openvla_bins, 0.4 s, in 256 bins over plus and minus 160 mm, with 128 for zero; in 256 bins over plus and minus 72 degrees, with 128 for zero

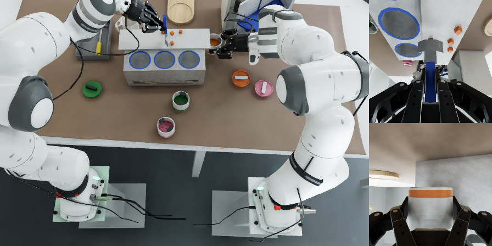R 121 -340 1222, -88 -9 46, -27 89 -36, 71. L -85 -365 1062, 70 22 68, -6 -93 37, 18. Camera 1094, 1 -37 -93

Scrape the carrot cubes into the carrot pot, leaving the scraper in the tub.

128 128 128 128 128 128 88 128 133 140 128 128 129 1
